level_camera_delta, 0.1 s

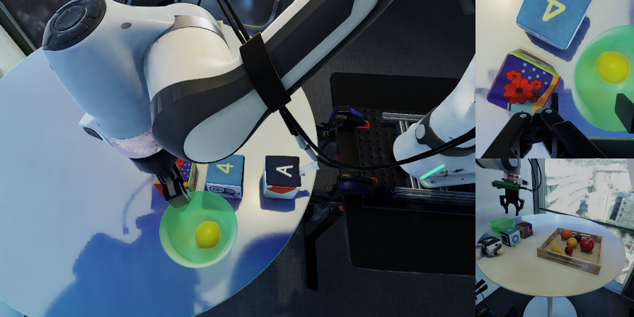R -103 531 212, 14 99 -7, 37 -11 -92, 63. Camera 676, 1 89 45, 100 -1 0

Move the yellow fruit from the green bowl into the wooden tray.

R509506474495475494501
